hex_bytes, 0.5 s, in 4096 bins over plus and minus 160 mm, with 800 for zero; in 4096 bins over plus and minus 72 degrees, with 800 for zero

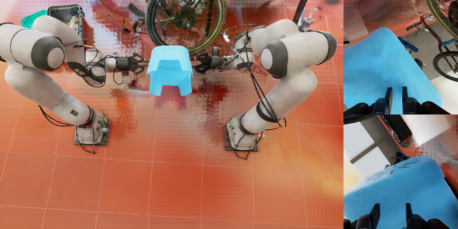R 118 978 539, -100 1 -2, 2 82 -57, 41. L -122 979 535, 100 2 5, -4 -39 92, 18. Camera 1201, 1 97 23, 100 -1 0

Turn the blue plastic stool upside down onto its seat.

8028058067FF804DE18B78018038068037FA219CBF
